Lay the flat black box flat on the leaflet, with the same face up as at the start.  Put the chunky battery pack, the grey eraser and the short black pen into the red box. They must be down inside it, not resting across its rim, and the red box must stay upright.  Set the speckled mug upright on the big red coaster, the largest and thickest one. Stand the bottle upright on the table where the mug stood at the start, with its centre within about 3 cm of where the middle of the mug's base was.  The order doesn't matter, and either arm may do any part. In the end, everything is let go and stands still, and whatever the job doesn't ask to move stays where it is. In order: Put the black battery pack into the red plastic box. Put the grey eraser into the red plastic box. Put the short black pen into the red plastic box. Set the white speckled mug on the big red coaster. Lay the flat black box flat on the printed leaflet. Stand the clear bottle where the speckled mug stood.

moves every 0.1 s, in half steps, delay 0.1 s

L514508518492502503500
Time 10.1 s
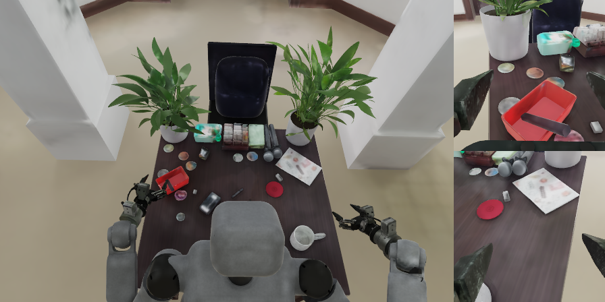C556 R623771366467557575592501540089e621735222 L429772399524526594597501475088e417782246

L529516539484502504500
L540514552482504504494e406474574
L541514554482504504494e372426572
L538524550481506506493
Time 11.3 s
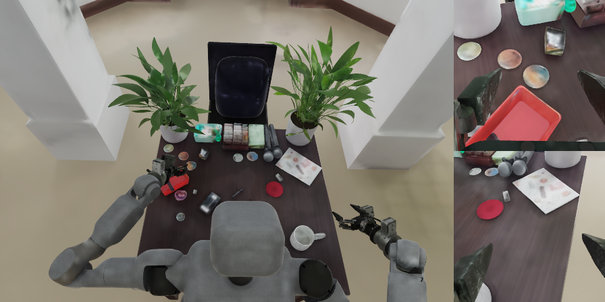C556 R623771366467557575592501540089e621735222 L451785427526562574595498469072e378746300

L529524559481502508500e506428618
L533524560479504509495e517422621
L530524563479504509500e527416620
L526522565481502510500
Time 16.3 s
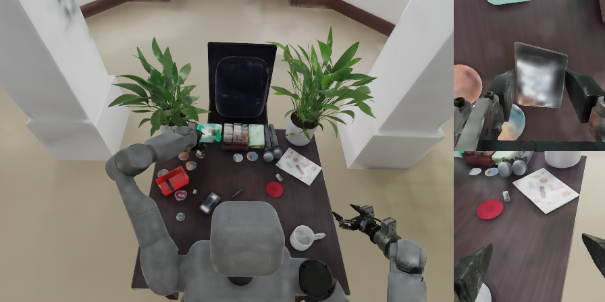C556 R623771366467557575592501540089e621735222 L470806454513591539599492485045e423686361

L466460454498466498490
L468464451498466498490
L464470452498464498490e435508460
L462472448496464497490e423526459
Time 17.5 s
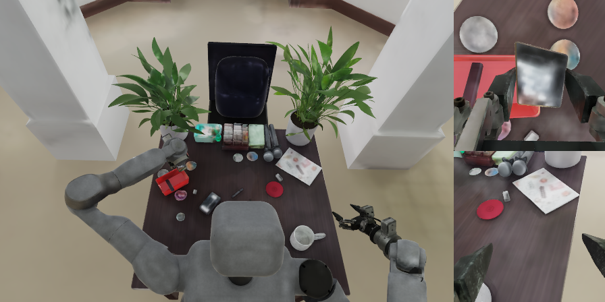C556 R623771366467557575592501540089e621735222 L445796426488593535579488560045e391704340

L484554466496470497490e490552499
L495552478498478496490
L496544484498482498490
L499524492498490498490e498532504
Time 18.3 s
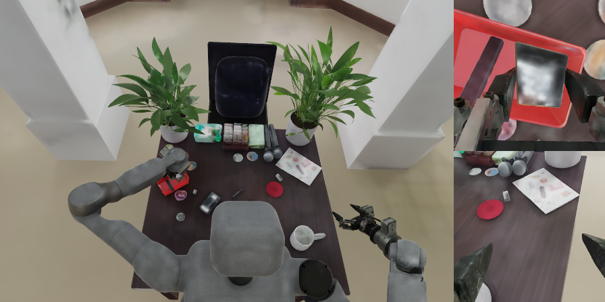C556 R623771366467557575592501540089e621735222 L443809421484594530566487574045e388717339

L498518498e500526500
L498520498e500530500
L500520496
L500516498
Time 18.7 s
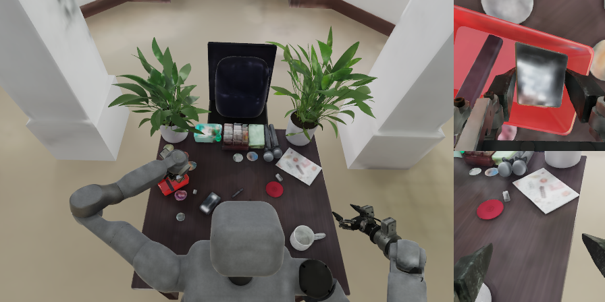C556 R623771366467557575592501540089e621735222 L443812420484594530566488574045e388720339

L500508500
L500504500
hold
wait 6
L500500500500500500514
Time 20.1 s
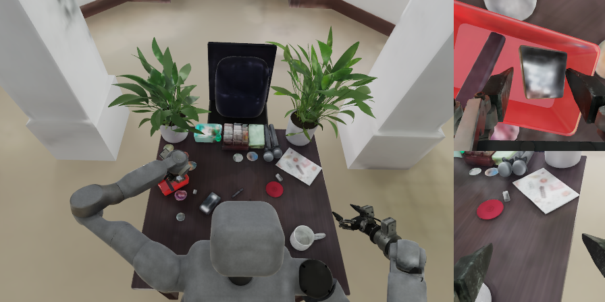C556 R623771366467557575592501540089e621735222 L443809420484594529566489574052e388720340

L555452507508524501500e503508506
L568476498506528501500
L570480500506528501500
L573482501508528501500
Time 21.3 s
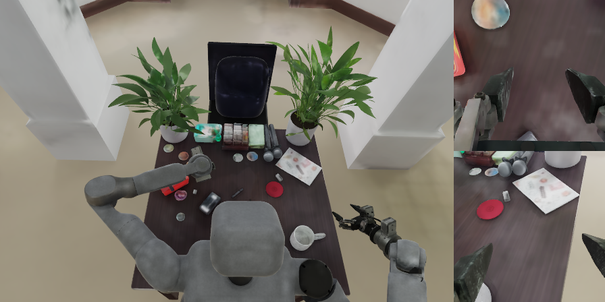C556 R623771366467557575592501540089e621735222 L483798423502588548595484525052e398721352

L571498502508528503505
L568500500508528503500
L570502498506528503500
L568502498506526503500
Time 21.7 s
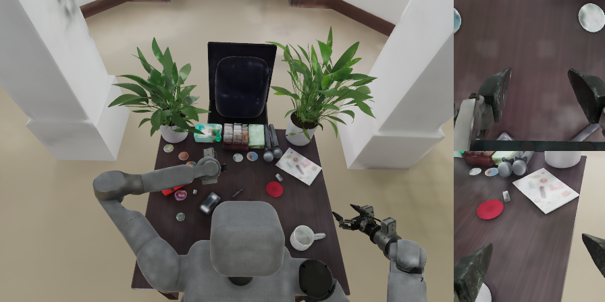C556 R623771366467557575592501540089e621735222 L497798423510585552599485505057e404721357

L566502500506526503500
L567502502506526503500
L567502502506526503500
L567504502506526503500e531518520
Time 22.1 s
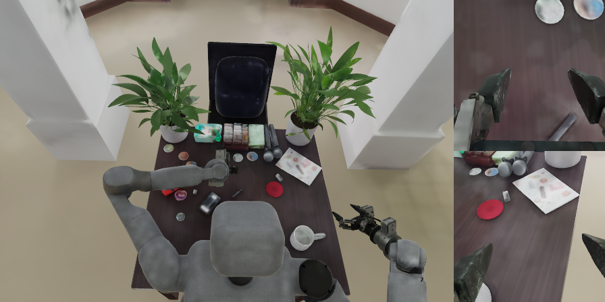C556 R623771366467557575592501540089e621735222 L512798424519582553598487485057e410721362

L565504502506526503500e528522519
L569504502506526501500
L569502506506526501500
L567504504506526503500
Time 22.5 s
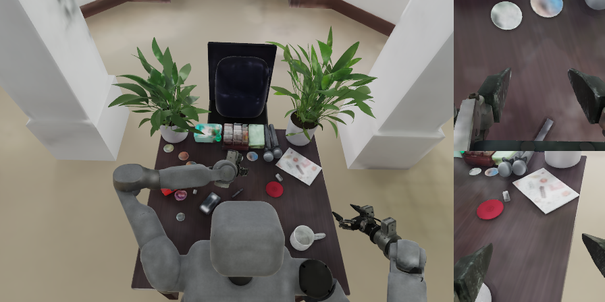C556 R623771366467557575592501540089e621735222 L526798424528580553593489466057e417724366

L563508504506526503500
L565508504506526503500e534512518
L563508504506526503500e536510518
L567508504506526501500
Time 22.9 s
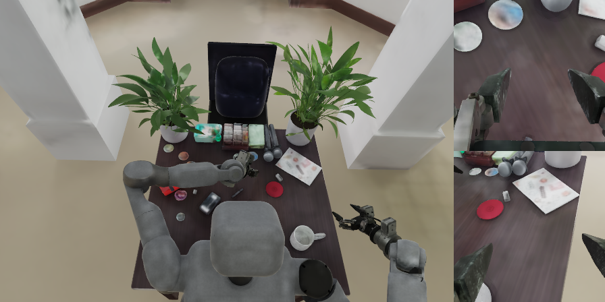C556 R623771366467557575592501540089e621735222 L540799424537578550585493448057e425725370

L565508506508524503500
L563512506506524503500
L565512502506526503500
L559514507508524503500e548478516
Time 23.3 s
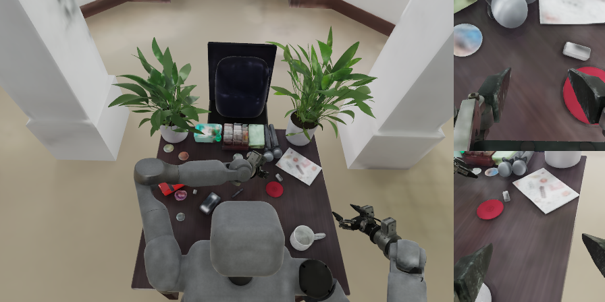C556 R623771366467557575592501540089e621735222 L554801425545576547574497433057e433724373

L561516505506524503500e552474516
L533508510504514503500
L526508513504512503500
L533510508506516503500
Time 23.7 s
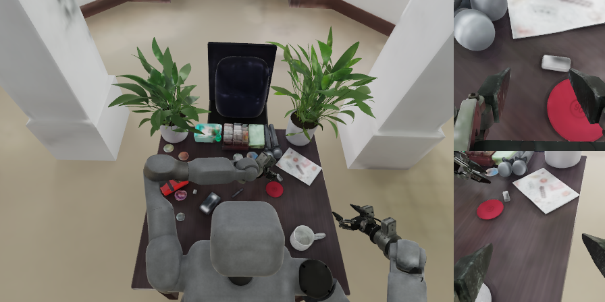C556 R623771366467557575592501540089e621735222 L563803425550575543564500423057e441722375

L537512504506516503500
L519508506504508502500e523478505
L511510507e521480504
L509510507502502502500
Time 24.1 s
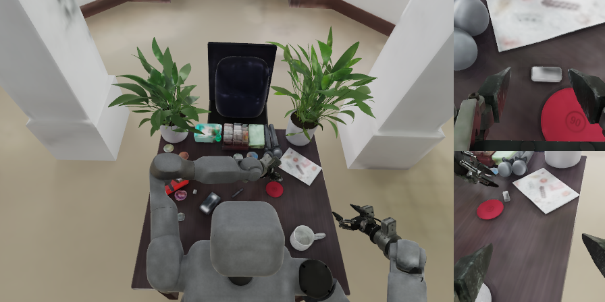C556 R623771366467557575592501540089e621735222 L569806426553574541559503419057e446721376

L512512503
L510512503
L510512501500502500500
L508512501
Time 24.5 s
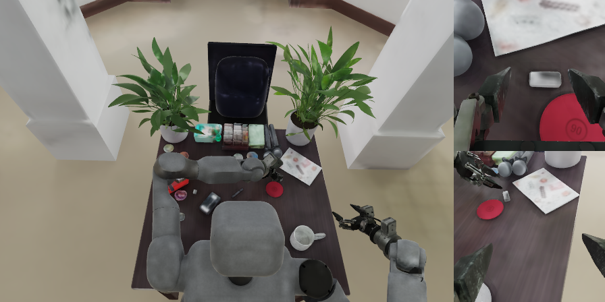C556 R623771366467557575592501540089e621735222 L572808425553574540557503418057e449721377

L508510503
L508510501500502502500
L504506502
L498502502
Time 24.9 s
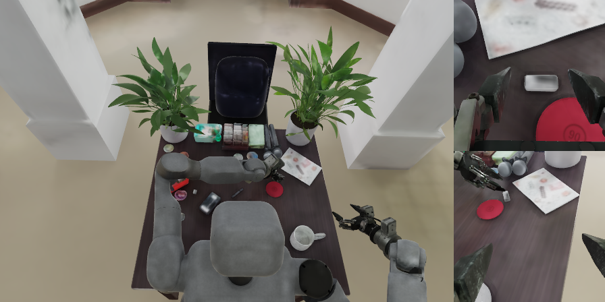C556 R623771366467557575592501540089e621735222 L574809426553575540556503417057e451721377

hold
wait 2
L502516498500500500509
L503528494500500500509
L503526492500500500507
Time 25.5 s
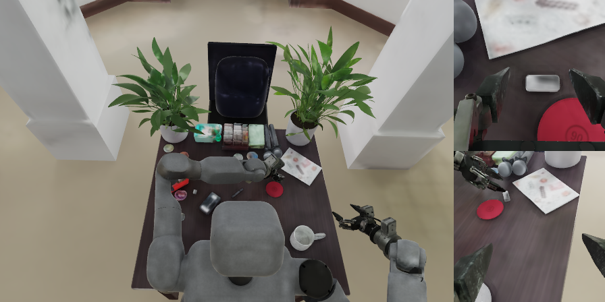C556 R623771366467557575592501540089e621735222 L574812425553575540556504417063e451722377

L502522498
L500520502
L500524498
L500520500
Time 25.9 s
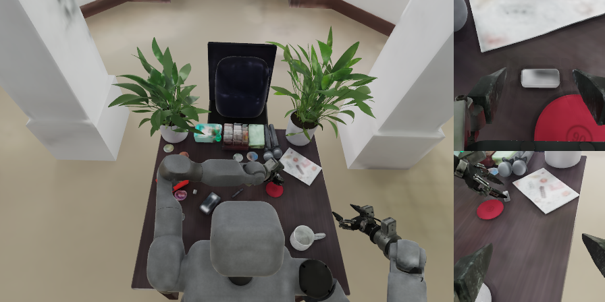C556 R623771366467557575592501540089e621735222 L574816425553575540556504417065e452725377

L502518500
L500516500
L500516498e500522498
L502514500e498522498
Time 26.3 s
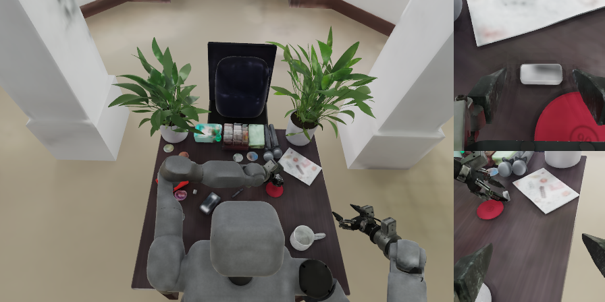C556 R623771366467557575592501540089e621735222 L574819425553575540556505417065e452727377

L500508500498498500460
L500498504500498500460
L502496502500500500460
L502498500500500498461
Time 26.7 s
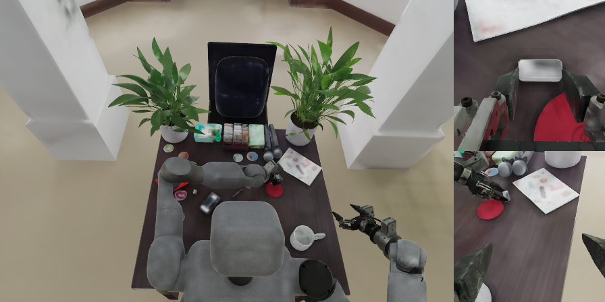C556 R623771366467557575592501540089e621735222 L574820425553575540556504417040e452729377

L502498502500500498461
L500498502500500500461
hold
L492472499
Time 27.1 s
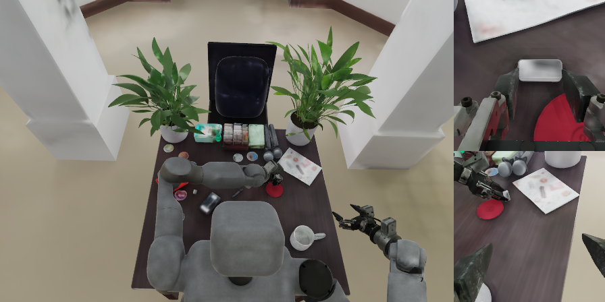C556 R623771366467557575592501540089e621735222 L574820425553575540556504417040e451728377

L484444498
L464438498498500502490
L449452492497500504490
L439464491497500506490
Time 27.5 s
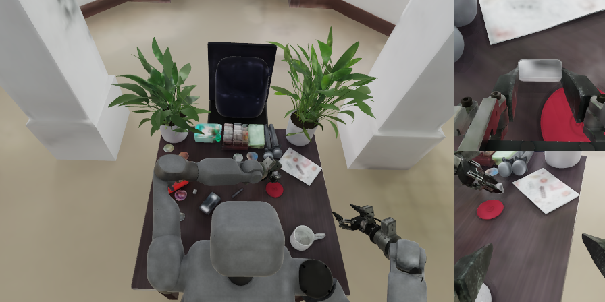C556 R623771366467557575592501540089e621735222 L568812425552576539557503418040e447723376

L438468489497502504490
L438470489497502504490
L434472490497500504490e456444485
L436474488497502504490e460436483
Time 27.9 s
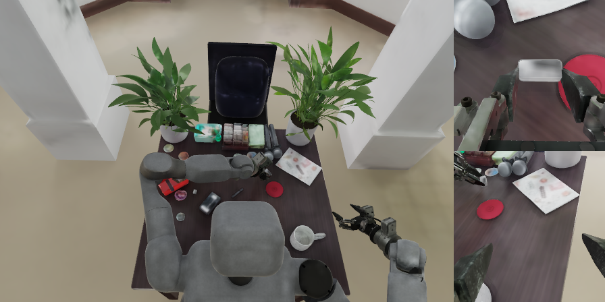C556 R623771366467557575592501540089e621735222 L554805423549579536557502418040e435715374

L430478490497502506490
L428482491497500506490
L432482488497500506490
L432482486495500507490e467440474
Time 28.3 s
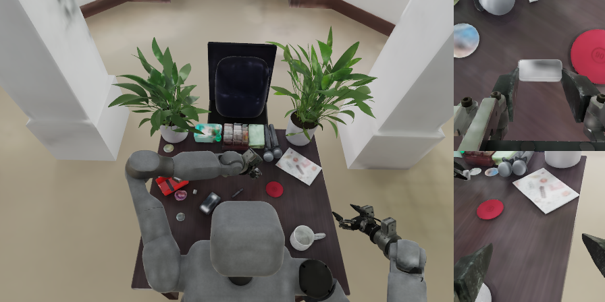C556 R623771366467557575592501540089e621735222 L542801422546582535556503417040e427707370

L432482488495500507490e470432471
L427482493499500506490
L426486491497500506490
L428488487495500507490e468454466
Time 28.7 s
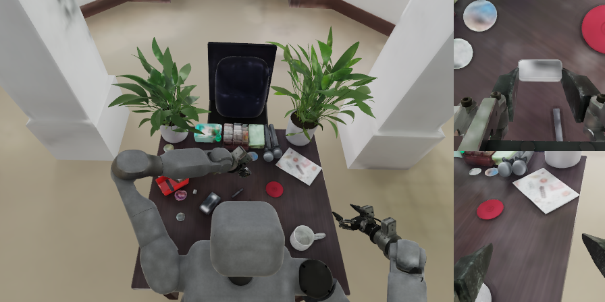C556 R623771366467557575592501540089e621735222 L527797419543585532556503417040e419696363

L430484490497500504490e473446463
L427486493497500506490
L426488491497500506490
L428488491497500506490
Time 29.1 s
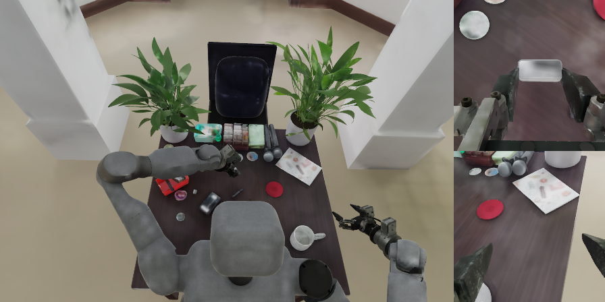C556 R623771366467557575592501540089e621735222 L513794418540587529556502417040e413689356

L428490489495500505490e477460460
L428490489495500505490e483454460
L425490493497498506490
L425492493497498506490
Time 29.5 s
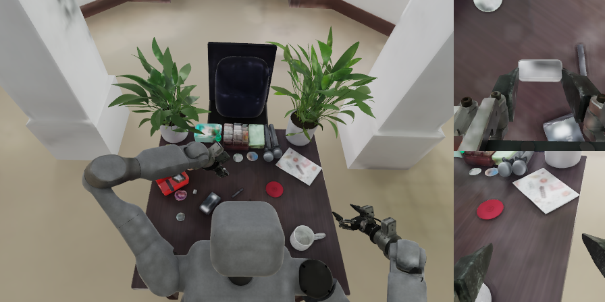C556 R623771366467557575592501540089e621735222 L501792416537589527556502417040e408684350

L428492489497500506490e481470462
L428492491497500506490e489464461
L426492491497500506490
L424496491495498505490
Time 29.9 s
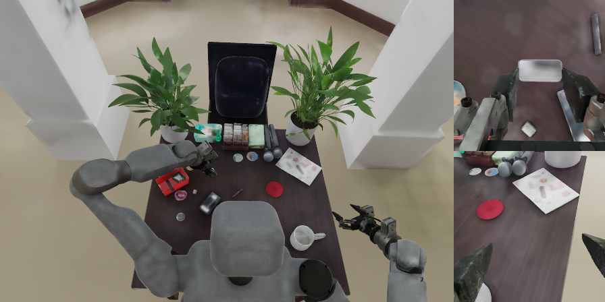C556 R623771366467557575592501540089e621735222 L487790414534591525555502417040e404679342

L426496491495498505490
L427496495497498506490e498468466
L427494495497498506490e504462467
L423496493497498506490
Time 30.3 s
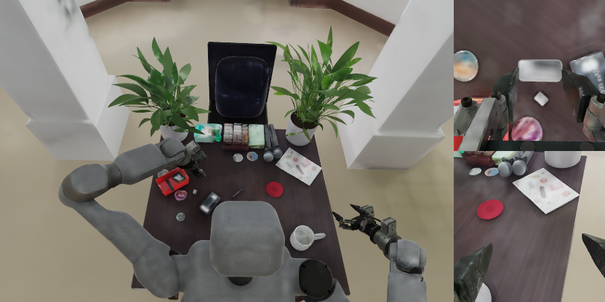C556 R623771366467557575592501540089e621735222 L473790412530593522556501417040e401676336

L423498495497498504490
L425502493497498504490e501476476
L425502495497498504490e512470478
L423504493495498507490
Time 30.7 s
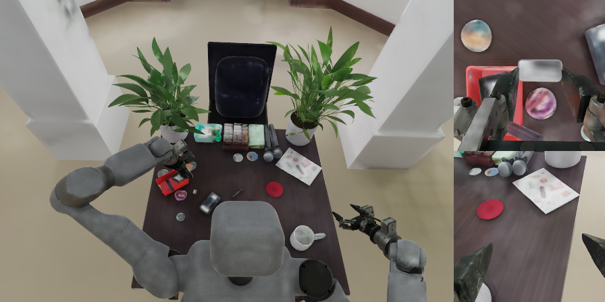C556 R623771366467557575592501540089e621735222 L457790410527594519555501417040e400672330

L423506495497498506490
L427510495497498506490
L427514493497498504490e511482493
L429518492497498504490e516480500
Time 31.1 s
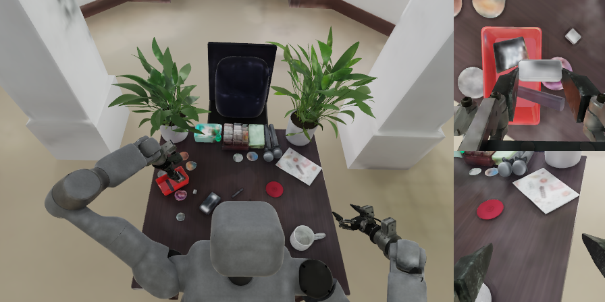C556 R623771366467557575592501540089e621735222 L443792409524596516556500417040e400670327

L424524491495498507490
L433534492495500507490
L441544495495498505490
L459554493
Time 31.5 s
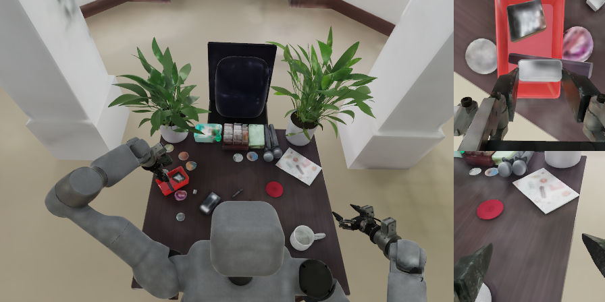C556 R623771366467557575592501540089e621735222 L430798408519597514556500417040e401670328

L475552495
L485546494e502514520
L492526497e508504515
L494522497
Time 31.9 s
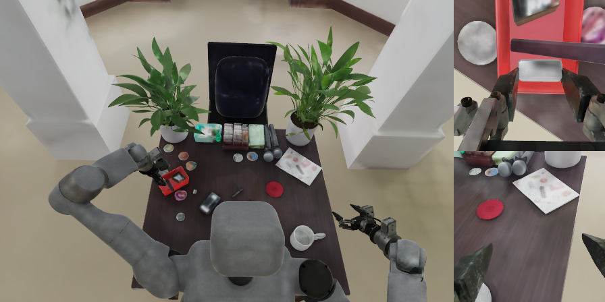C556 R623771366467557575592501540089e621735222 L427806407519597513556500417040e400673332

L496522500
L498524498
L500520500
L500516500
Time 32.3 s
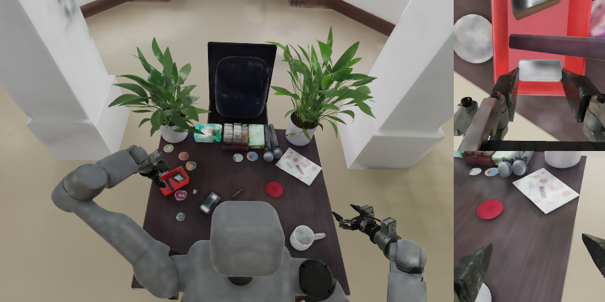C556 R623771366467557575592501540089e621735222 L427810407519597513556500417040e400674334

L500516500
L500516500
L500516500
L500510500
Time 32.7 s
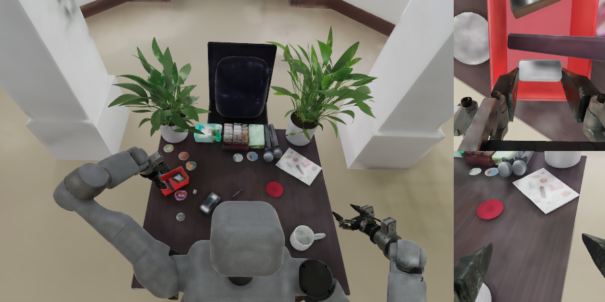C556 R623771366467557575592501540089e621735222 L427813407519597513556500417040e400676335

hold
hold
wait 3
L500500500500500502514
L500498500500500502512
